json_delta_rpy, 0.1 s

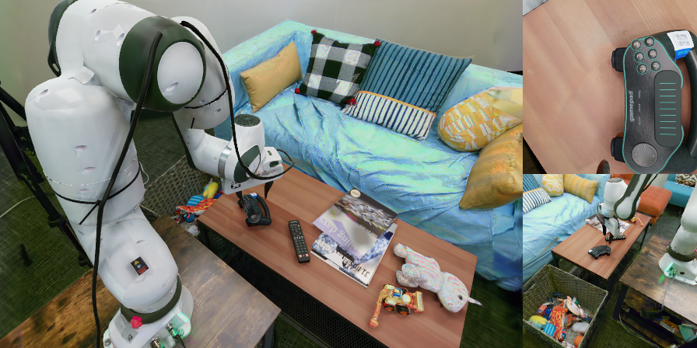R 405 40 615, 1 0 -100, 87 -49 1, 79. Camera -38 -350 1382, 53 43 -73, 63 -78 0

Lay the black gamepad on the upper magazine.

{"arm": {"position": {"x": 4.2, "y": 7.0, "z": -12.7}, "grip": 0.93}}
